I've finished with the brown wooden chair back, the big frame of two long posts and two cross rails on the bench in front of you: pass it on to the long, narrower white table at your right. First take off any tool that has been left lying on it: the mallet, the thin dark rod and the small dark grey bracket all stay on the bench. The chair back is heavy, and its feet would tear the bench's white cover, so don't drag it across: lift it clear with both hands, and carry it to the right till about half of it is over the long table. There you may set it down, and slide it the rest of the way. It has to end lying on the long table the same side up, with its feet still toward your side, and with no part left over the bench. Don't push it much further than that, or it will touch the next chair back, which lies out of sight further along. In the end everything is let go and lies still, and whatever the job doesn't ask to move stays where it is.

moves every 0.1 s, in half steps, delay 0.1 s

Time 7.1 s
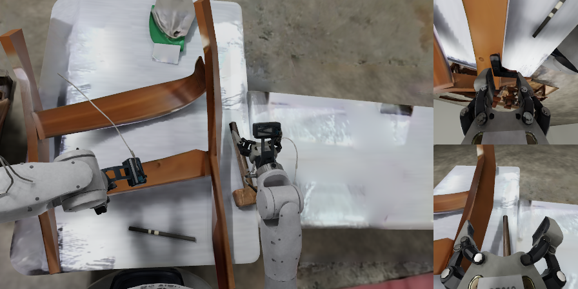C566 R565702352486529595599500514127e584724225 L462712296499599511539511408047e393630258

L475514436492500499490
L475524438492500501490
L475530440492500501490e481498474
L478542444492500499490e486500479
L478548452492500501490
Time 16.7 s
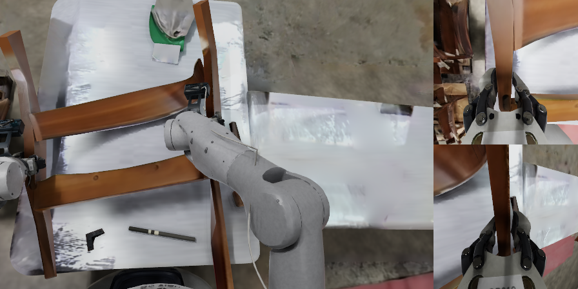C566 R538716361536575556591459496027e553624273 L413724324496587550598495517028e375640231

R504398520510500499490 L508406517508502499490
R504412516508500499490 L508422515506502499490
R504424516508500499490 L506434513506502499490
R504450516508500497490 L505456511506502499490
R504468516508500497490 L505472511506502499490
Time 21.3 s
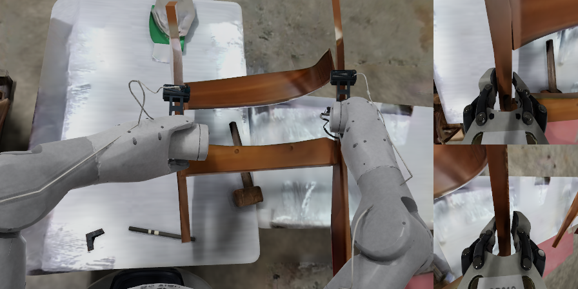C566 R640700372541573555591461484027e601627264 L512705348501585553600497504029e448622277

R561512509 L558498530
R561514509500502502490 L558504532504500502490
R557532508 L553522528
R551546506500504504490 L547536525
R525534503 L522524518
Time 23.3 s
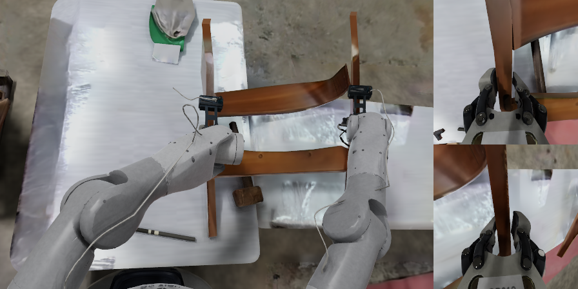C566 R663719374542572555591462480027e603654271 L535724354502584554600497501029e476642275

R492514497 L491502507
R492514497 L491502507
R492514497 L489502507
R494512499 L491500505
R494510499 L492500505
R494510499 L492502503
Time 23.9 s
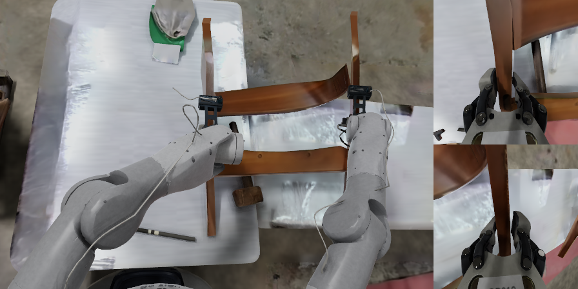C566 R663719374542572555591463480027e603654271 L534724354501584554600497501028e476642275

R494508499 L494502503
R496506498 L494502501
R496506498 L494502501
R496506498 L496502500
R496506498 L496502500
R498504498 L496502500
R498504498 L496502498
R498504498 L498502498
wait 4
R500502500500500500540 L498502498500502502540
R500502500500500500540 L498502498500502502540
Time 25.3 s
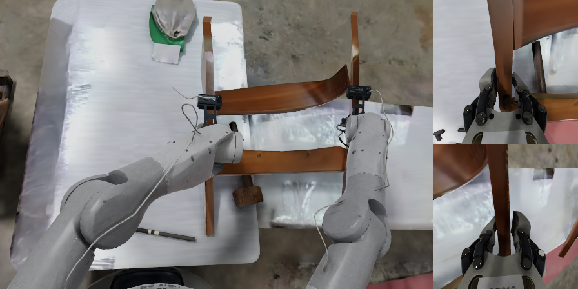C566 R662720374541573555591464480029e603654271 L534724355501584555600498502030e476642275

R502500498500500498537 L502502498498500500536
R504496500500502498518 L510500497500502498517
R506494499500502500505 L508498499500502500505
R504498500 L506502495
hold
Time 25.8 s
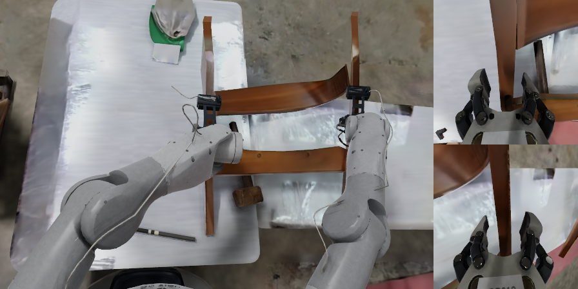C566 R662720374541573555591463480069e603653271 L533724354500584554600499502069e476642275

hold
R488478483 L499486492
R476456466 L496470484
R463436458 L495450476
R459432454 L495438470
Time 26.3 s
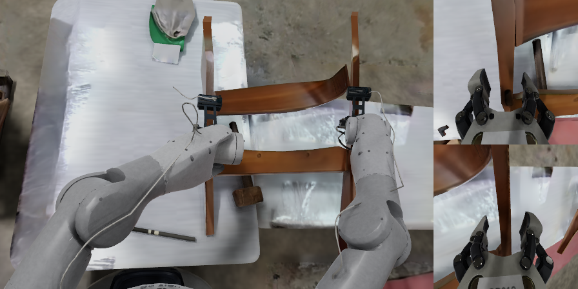C566 R659715370542573554591463480069e606643266 L533721352500584554600499502070e474638275

R453442459 L492432467
R452452463500498502500 L490432467
R444466470500496504500e521460453 L481440472
R441474472501496506500e520472460 L475450475502502500500
R431486480501496508500 L466462482
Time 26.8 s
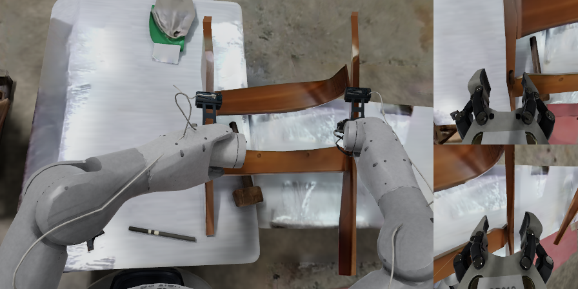C566 R647704360540573555591464481069e611625255 L529706345500584554600499501070e465624275

R428490486499496508500 L466472482500504500500e472444483
R428498488499496508500 L460480488e477442478
R428496490499494506500 L451480495504504504500
R428498490499494506500 L449486498
R428498490501496508500e509500489 L453490493502504500500
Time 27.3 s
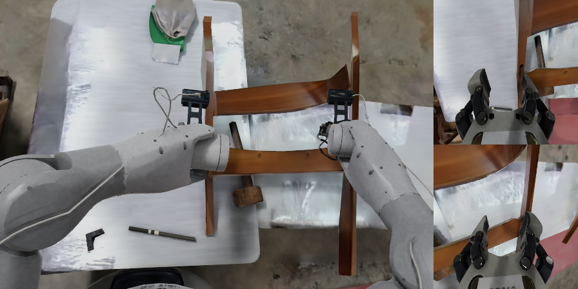C566 R630703356534576555594470484069e612621250 L520700342502583555600498499070e457613272

R428498490501496508505e513504488 L453490495e477458478
R426500488499494508505 L451492493500504502500e485456474
R426498488499494506500 L448488500504504504500
R428498488499496506500 L449490498
R428498490501496508500 L451492495500502502500
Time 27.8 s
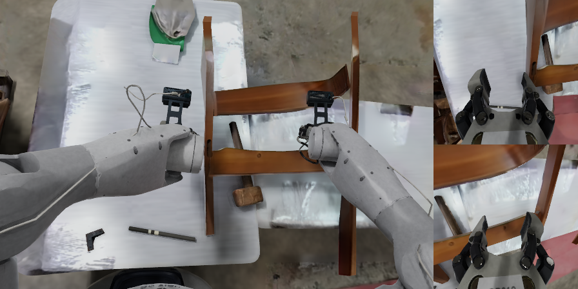C566 R612703353527579556596475488073e612620249 L508698341504582557600498495070e449605268

R428498490501494508500e504504500 L453492495500504502500e477472478
R428498490499494506500 L453492495502504502500e477470476
R428500488499496506500 L449490496
R428502486499496506500 L449490496500502500500
R428502488499494508500 L451490495500504500500
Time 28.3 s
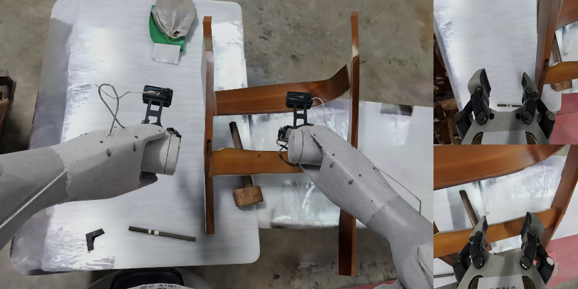C566 R595703350521580556598481491073e611619249 L497696340505582558600499492070e441600264

R428500490499494508505e499508510 L451492495
R428500490499496506505e497510512 L453492493502502502500
R426502488499496506500 L453492493
R426504486499494508500 L451492495502504500500
R428502488499494508500 L451492495
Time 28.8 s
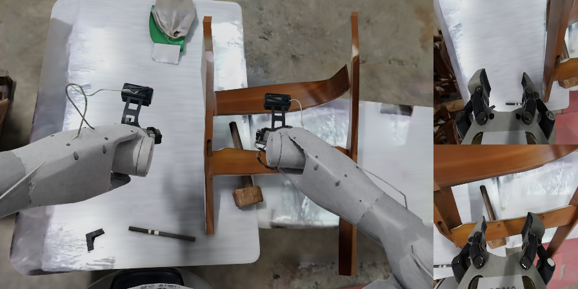C566 R577703347514582556599487495077e610620252 L485694339507581559599499489070e432597260

R430502488499496506500 L449492494500502500500
R426500488501496506500 L453492493
R426500488499494506500 L451492495500502502500e454500483
R428502488499494506500 L451492495502504502500e454502481
R428502490501496506500 L453492493
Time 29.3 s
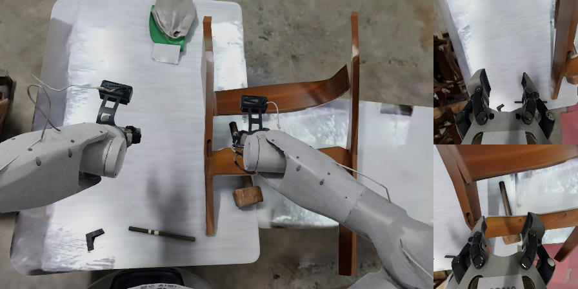C566 R559703344507583556600493498077e606621256 L473692338509580560599500486070e423595256

R426508490499496506500e466494522 L453492493500502500500
R427510494499494506500e461492525 L453492495
R460504501 L470496497
R466510504500498502505 L473496497500502500500e474504487
R460514506500500502505 L471494495e470504483
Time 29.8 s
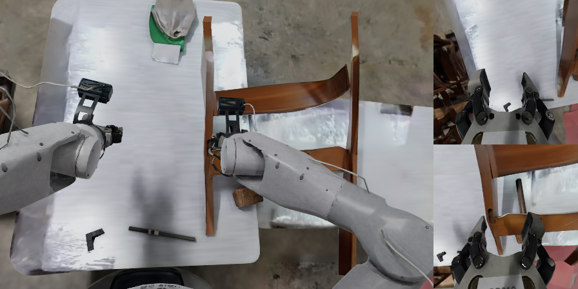C566 R545705342502583556600497501078e599620261 L464690337510579560599500484070e415595251

R458518505e460492521 L469494495
R476510505e467482508 L484496498
R487506508 L486498498502502502500
R487508512 L486498498
R483512508 L484498498
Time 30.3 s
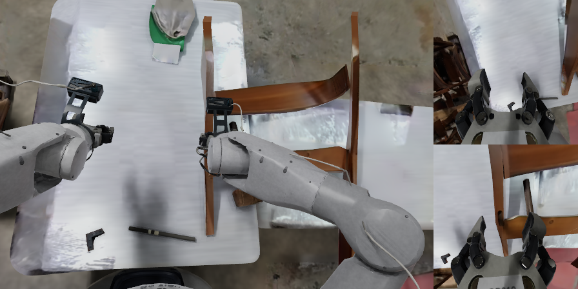C566 R537708343501583556600498502081e592619265 L459690337511579561598500482070e411595248

R485510506e470486503 L488496497
R487508506e468480502 L488498497
R493504509 L490498497
R493504509 L488498497
R489506505 L490498499
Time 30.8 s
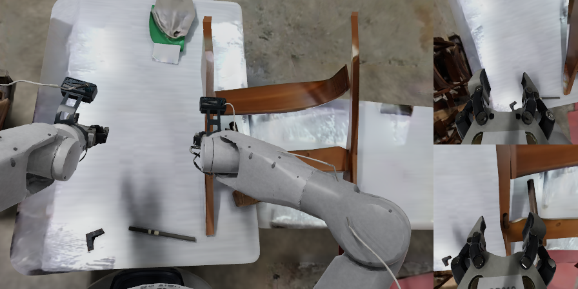C566 R534710344501583556600497502081e587618266 L456689336511579561598500482070e409595246

R492504503e482490500 L494498499
R496502502e486488498
R502498504
R502498504
hold
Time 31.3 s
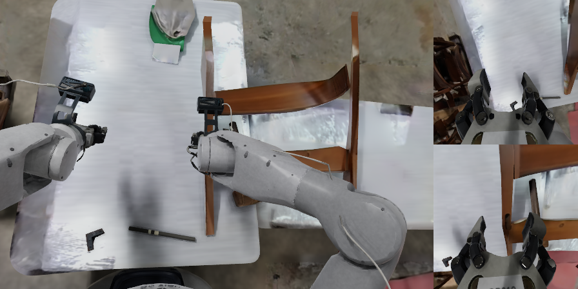C566 R533711345501583556600498502081e584617267 L455689336511579561598500482070e409595246

hold
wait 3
R499514510500500502494
R500530520500500502494
R505544526500500500488
R505548528500500500491
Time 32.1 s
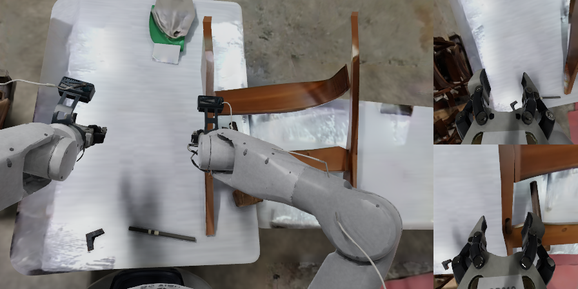C566 R533714348500583556600499502075e584619269 L455689336511579561598500482070e409595246

R505548528500500502488
R503548526500500502492
R504540520500500500491e482522516
R502532516498500500494e481516512
R503516510500500500460
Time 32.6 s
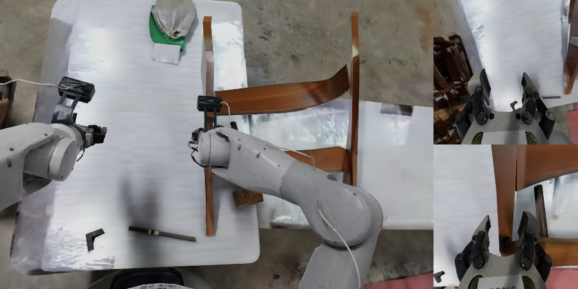C566 R533724354499583556600500502060e581626273 L455689336511579561598500482070e409595246

R502508502500500500460
R500504500500500500460
R496502498498500500472
R496502498498500500472
R496502496500500500472
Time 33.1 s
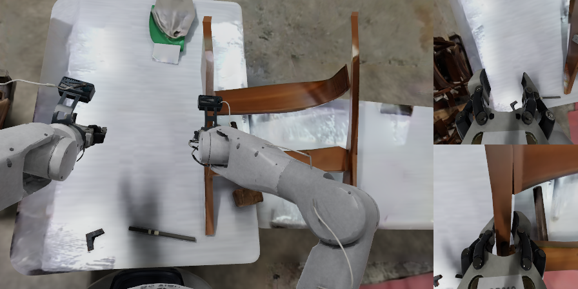C566 R534725355500583557600499502029e580627274 L455689336511579561598500482070e409595246

R502488498499500506490
R508472501495500511490
R517450504494500515490
R523436509494500519490
R525432511496500519490
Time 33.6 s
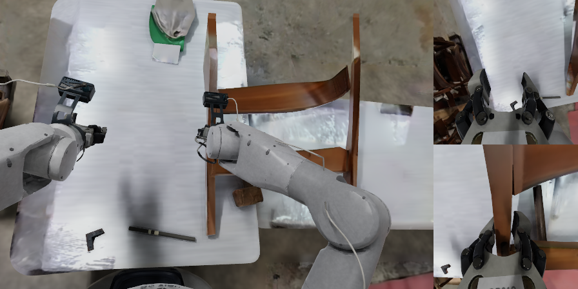C566 R536720355493585553600507502030e584624271 L455689336511579561598500482070e409595246

R525436511498502516490
R517460510499502508490e529498487
R509482509e516504496
R505494508
R505494508
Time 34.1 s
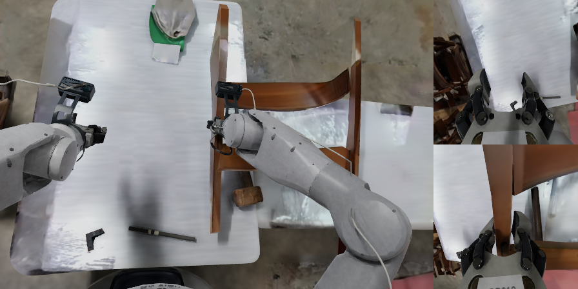C566 R539711355485585550599516502030e591622267 L455689336511579561598500482070e409595246

R505492508
R505492508
R505494506
R505494506
R504494504
R504496504
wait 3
R523496503
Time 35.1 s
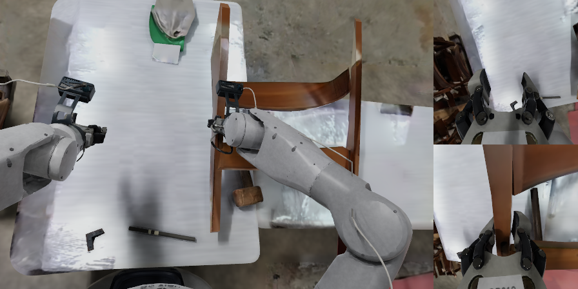C566 R539711356485585551599516502029e592622267 L455689336511579561598500482070e409595246

R543494507500500502490
R567494508
R579498507498502500490
R583500505
R581502505496502500490e544518481
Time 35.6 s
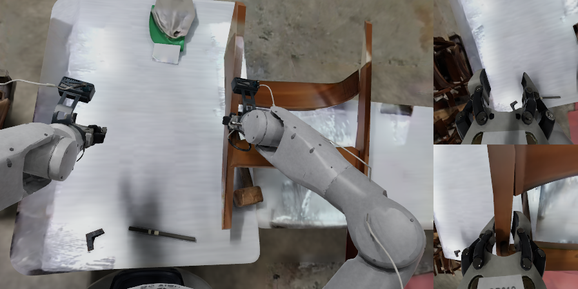C566 R550708358483584551598518503028e597622264 L455689336511579561598500482070e409595246

R581504505e542522483
R577504507
R573504506
R577506505
R581506507
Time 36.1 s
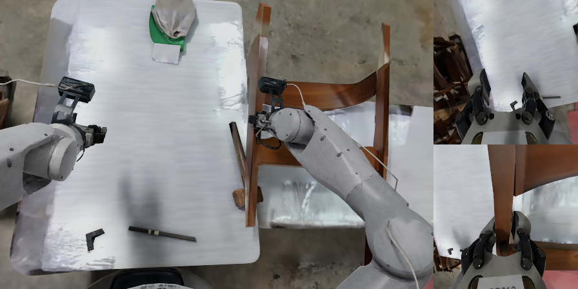C566 R569708361482584551598519503028e606625260 L455689336511579561598500482070e409595246

R581506505e531522486
R579504505e529524487
R575506508
R573504506
R577506505
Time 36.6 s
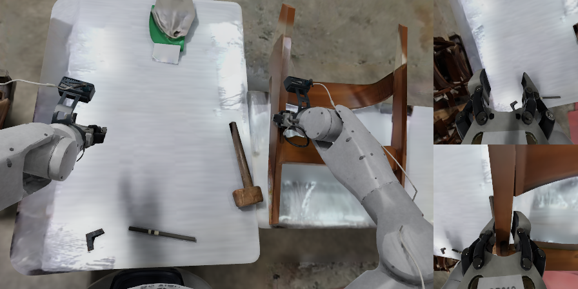C566 R587707363482584551598519503028e612630257 L455689336511579561598500482070e409595246

R581508505
R581512505
R573530504501504492490e514530498
R563544501503504488490e514530498
R532534496499502494490
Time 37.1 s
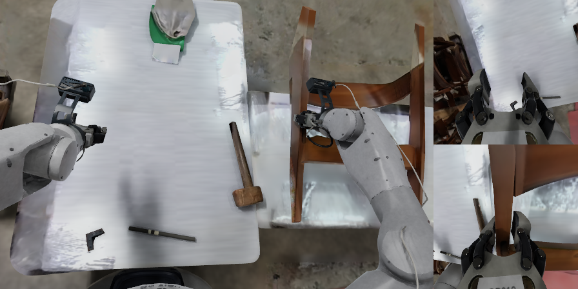C566 R606710365486584552599515502028e614634257 L455689336511579561598500482070e409595246

R506534495501500492490
R495542494503500488490
R493546491501500488490
R495536492499500492490
R495528494499500494490
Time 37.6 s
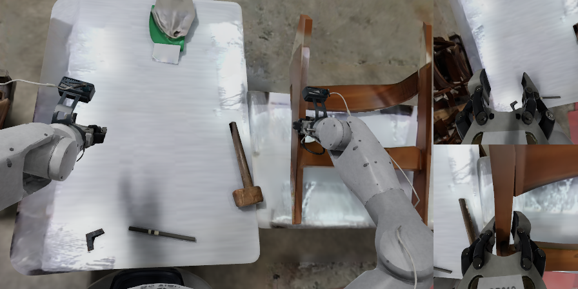C566 R608718365493583555600507502028e615637257 L455689336511579561598500482070e409595246

R495526494499500494490
R493522495499500494490
R493520495499500494490
R493518495499500494490
R491518495
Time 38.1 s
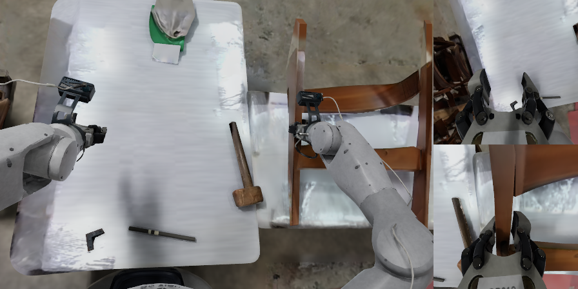C566 R607723364497583556600502502028e615637258 L455689336511579561598500482070e409595246

R491516495500500496490e504510500
R493512495e504508500
R494506497
R496508496
R496508496
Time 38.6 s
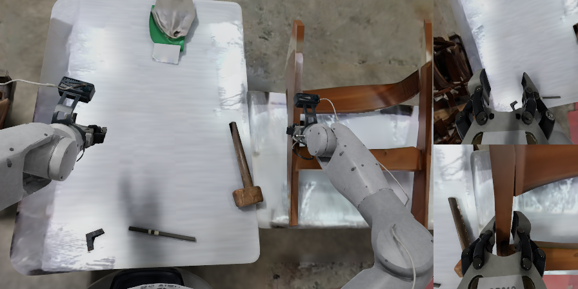C566 R607725364500582557600499501028e615638257 L455689336511579561598500482070e409595246

R494506497
R494506497
R496506496
R496506496
R496506496
R496506496
R496504496
R498504496
R498504496
R498504496
R498504496
R498504496
R498502498
R498502498
R498502498
R498502498
R498502498
R500502498500500500540
R500500500500500500540
R502472486500500500540
R507438475502500500521
R506406465504500500513
R505392455504500500508
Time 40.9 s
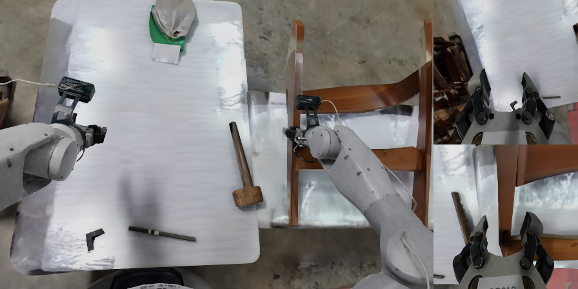C566 R606720359499584555600500502073e618636253 L455689336511579561598500482070e409595246

R505386453504500500510
R505386453504502500507e538490425
R504404465506502499507e531502440
R499420476508500501500
R503452490
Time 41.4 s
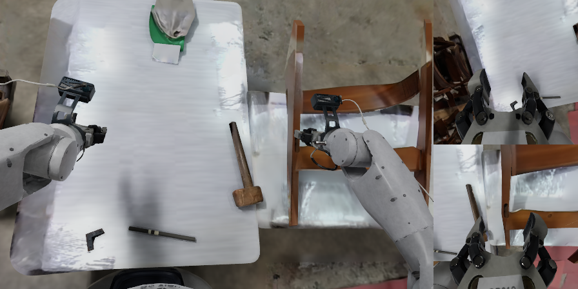C566 R606697346499584555600500502086e625631237 L455689336511579561598500482070e409595246

R506478501
R506492503
R506492503
R506492503
R507492505
R504494504
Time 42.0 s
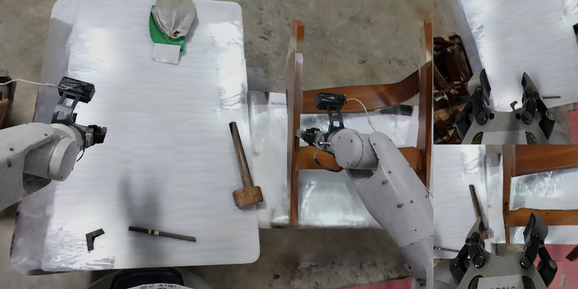C566 R606694345499583556600500502087e626630235 L455689336511579561598500482070e409595246

R504494504
R502496502
hold
hold
hold
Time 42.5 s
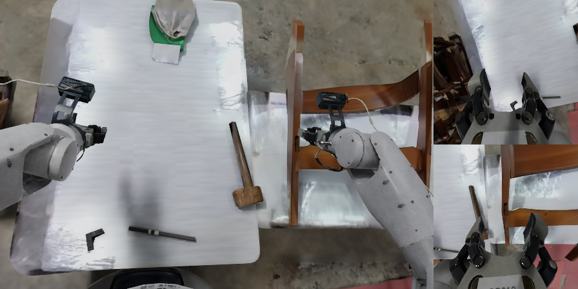C566 R607693346500583556600499502087e626630235 L455689336511579561598500482070e409595246

hold
hold
hold
hold
hold
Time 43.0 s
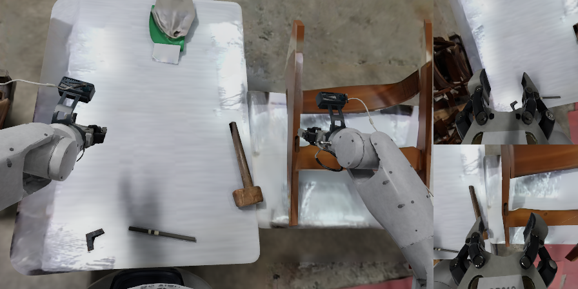C566 R607693346500583556600499502087e626630235 L455689336511579561598500482070e409595246

hold
hold
hold
hold
hold
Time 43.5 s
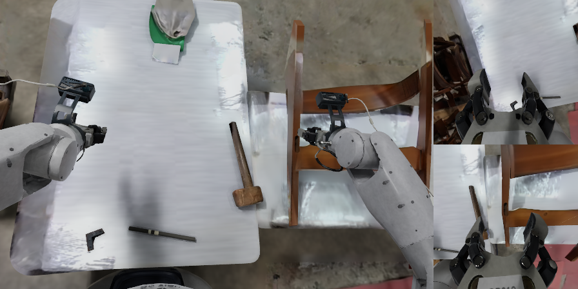C566 R607693346500583556600499502087e626630235 L455689336511579561598500482070e409595246

done
